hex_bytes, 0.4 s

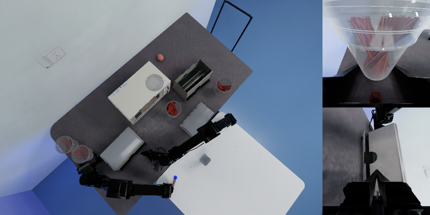R -120 1229 36, -95 28 16, -22 -93 29, 0. L -490 1301 17, -47 35 81, 86 -1 51, 87. Camera 1314, 0 96 26, 100 0 0

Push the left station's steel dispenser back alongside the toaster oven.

800800800800800800FFF75B80260F7FD8027F8000
